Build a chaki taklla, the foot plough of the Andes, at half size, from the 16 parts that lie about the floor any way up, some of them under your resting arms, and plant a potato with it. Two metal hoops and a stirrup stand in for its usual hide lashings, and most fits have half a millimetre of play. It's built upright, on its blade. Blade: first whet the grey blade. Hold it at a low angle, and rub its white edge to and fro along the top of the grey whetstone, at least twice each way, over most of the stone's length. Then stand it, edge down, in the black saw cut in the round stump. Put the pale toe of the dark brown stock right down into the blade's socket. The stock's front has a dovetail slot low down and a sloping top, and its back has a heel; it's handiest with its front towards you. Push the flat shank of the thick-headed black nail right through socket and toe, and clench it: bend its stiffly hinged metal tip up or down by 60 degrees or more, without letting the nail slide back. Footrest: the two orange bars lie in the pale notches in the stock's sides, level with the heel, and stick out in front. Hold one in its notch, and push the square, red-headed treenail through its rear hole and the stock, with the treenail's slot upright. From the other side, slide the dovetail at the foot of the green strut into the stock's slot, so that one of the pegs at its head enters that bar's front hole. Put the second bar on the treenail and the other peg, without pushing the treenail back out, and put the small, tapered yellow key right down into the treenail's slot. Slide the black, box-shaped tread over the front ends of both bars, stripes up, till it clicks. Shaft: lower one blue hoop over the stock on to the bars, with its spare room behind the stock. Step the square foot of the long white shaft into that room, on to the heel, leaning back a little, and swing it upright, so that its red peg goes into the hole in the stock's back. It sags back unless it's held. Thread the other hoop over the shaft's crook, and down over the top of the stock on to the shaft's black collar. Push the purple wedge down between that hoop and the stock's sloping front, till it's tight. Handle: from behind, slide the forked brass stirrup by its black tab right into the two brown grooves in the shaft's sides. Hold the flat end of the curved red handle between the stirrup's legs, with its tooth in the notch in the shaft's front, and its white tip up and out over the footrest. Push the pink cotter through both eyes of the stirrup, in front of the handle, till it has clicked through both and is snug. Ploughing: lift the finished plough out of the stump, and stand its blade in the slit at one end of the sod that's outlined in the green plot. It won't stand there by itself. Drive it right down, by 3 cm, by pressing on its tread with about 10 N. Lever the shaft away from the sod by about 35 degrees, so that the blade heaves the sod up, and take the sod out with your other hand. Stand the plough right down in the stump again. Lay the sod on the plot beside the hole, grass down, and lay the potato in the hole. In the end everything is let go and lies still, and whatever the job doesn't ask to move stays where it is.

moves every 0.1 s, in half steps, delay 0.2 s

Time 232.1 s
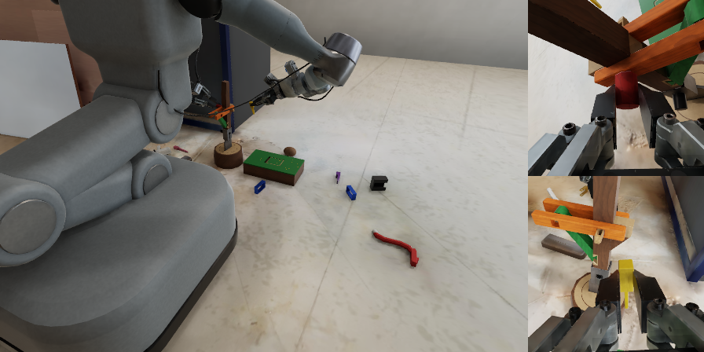C534 R484617557418544537535486593012e545551445 L456623565582556509461568438018e332515561

R429454496496516533490
R434460491496514529490
R460484495497508517490
R480508490499502507490
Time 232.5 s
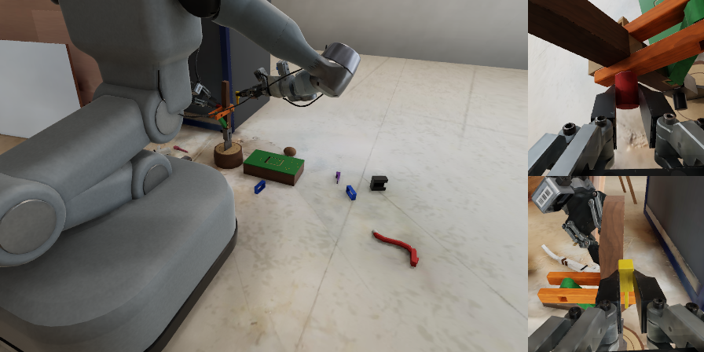C534 R472608557416528546547496588012e543554439 L456623565582556509461568438018e332515561

R494516496
R494518496
R495518498
R494518496499500503490
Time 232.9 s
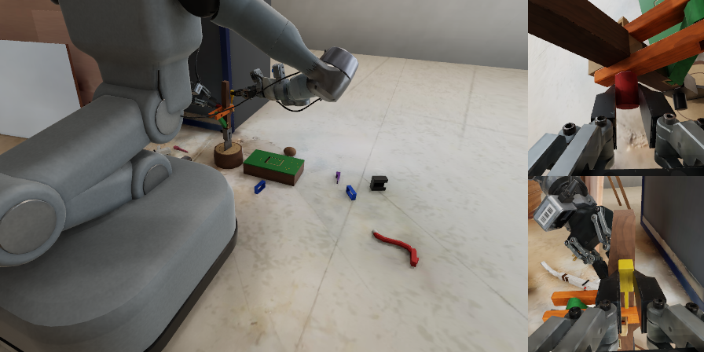C534 R468608557416523548549499587012e541556437 L456623565582556509461568438018e332515561

R496512495
R497508495
R497504495
R497504495
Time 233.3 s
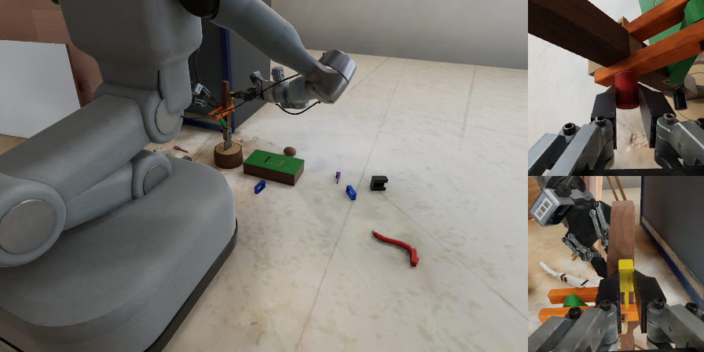C534 R467610557416522549550500587012e541557438 L456623565582556509461568438018e332515561

R497504495
R497504495
R497504495
R498502496
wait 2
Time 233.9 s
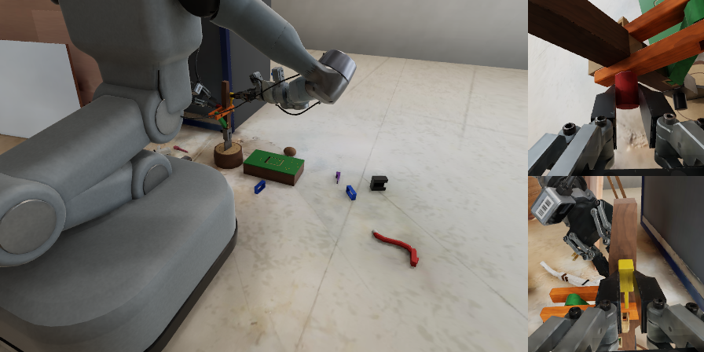C534 R467610557415522548550500587012e541557438 L456623565582556509461568438018e332515561

hold
R499506498499500498490
R499512498
R501510497
R500508500
R501510502
R501510502
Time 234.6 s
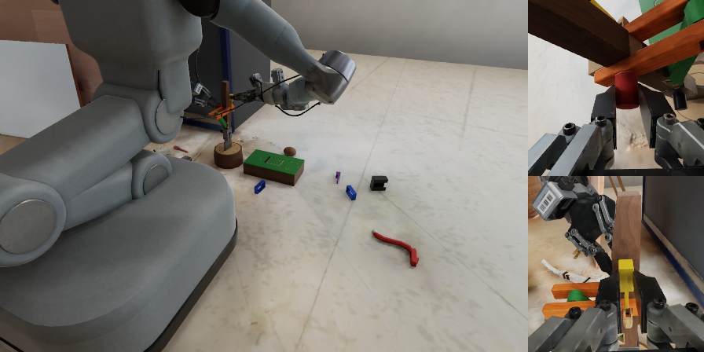C534 R467612556415523548549500587012e540558438 L456623565582556509461568438018e332515561

R500510500
R498508501
R498508501
R499510503
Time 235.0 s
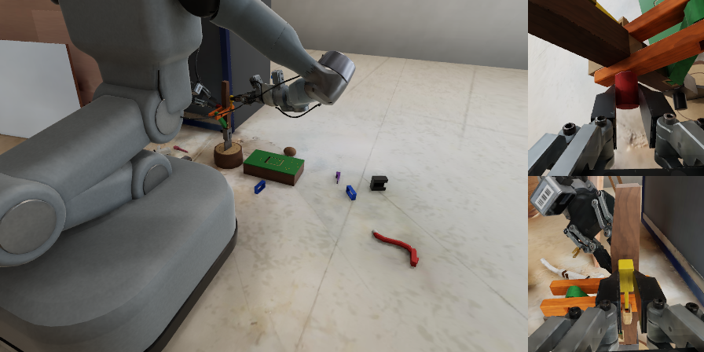C534 R467613556415523548550500587012e540558438 L456623565582556509461568438018e332515561

R498514501
R498516501
R500516500
R500510500
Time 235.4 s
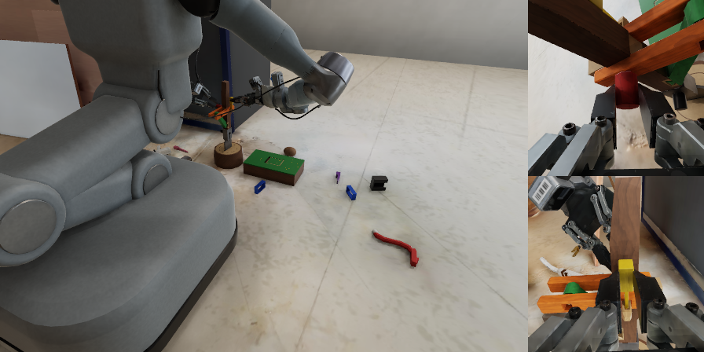C534 R467615556415523548550500587012e539559439 L456623565582556509461568438018e332515561

R500512500
R498514501
R498512501
R498510501
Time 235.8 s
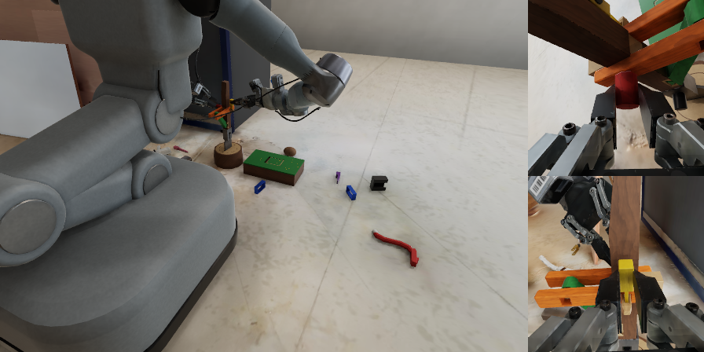C534 R467617556416523548550500587012e539560439 L456623565582556509461568438018e332515561

R498512501
R500510500
R500512500
R498514501
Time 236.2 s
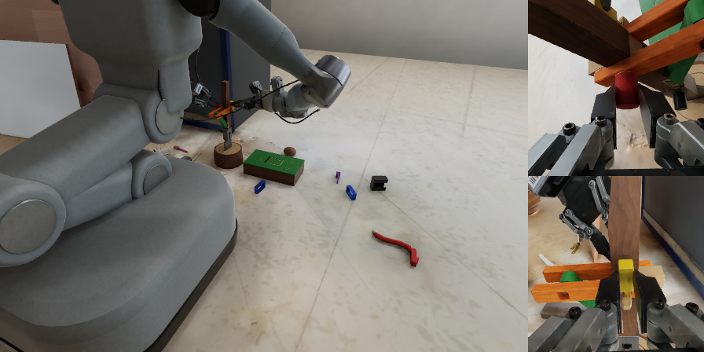C534 R467619556415523548550500587012e538561440 L456623565582556509461568438018e332515561

R500516500
R500516500
R500514500
R499514498
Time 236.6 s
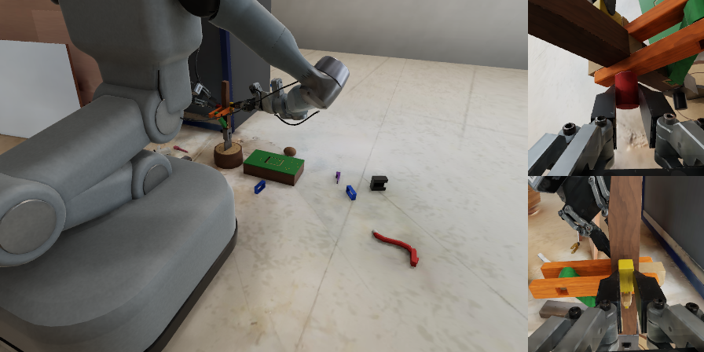C534 R466620557415522548550499587012e538562440 L456623565582556509461568438018e332515561

R500500500500500500490
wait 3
R500502500500500500517 L500500500500500500517
R500502500500500500517 L500500500500500500517
R500502500500500500514 L500500500500500500514
R500500500500500500505 L500500500500500500505
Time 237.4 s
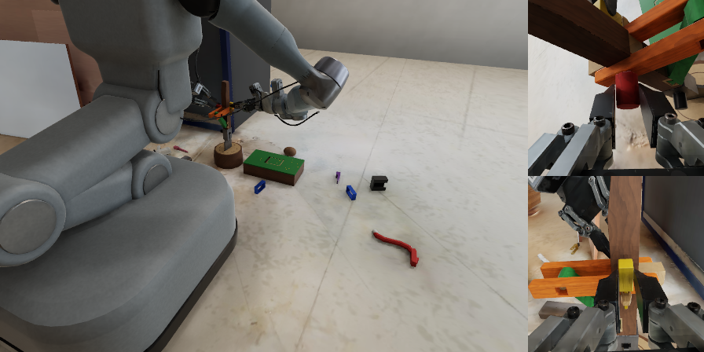C534 R466620557415522548550500587023e537562440 L456623565582556509461568438029e332515561

hold
hold
hold
R520494491 L487492500
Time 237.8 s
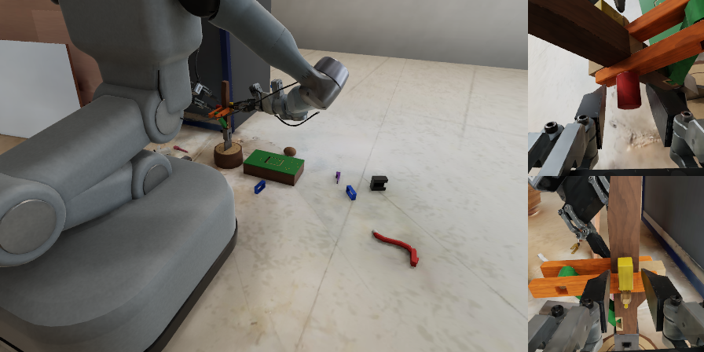C534 R466621556415522548550500587028e538562440 L456623565582556509461568438034e331515561

R539488479 L475484499
R561494475499500494535 L469480499
R568500475498498490535 L471480496
R562500477498498490524 L475484499
R566508484498498486507 L479488499500500500540
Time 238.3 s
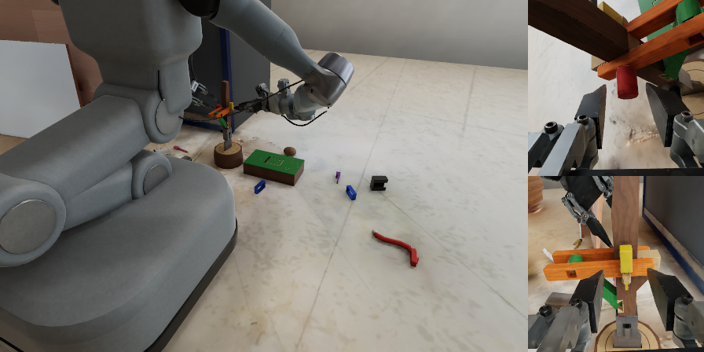C534 R474620552415524547548500588047e540558437 L451620564582556509461568438034e327513559

R567516484497496479500 L482490500500500500540
R574520483496496478500 L484490499500500500540
R548512489498498486500e506490493 L489494501500500500539
R545516488496498486500e503492492 L496496500500500500527
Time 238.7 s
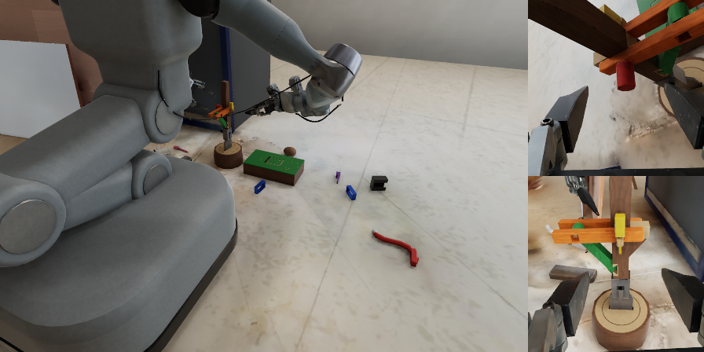C534 R489623547418536543545495589062e543553435 L447617564582556509461568438075e322511556

R557520484496496482500 L498500501500500500514
R574522483496496478500
R551510491498500486500
R546512489496498486500 L496502502
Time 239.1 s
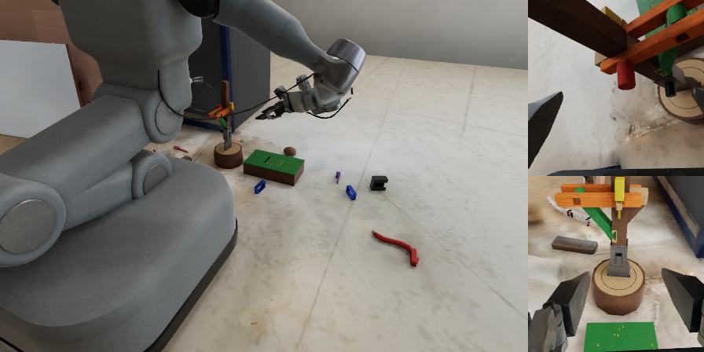C534 R498627543421546540542493591062e545550435 L447616563582556509461568438101e321510555

R558520482495496480500 L496502502
R573520481495496476500
R548512489498498486500
R546512489496498486500
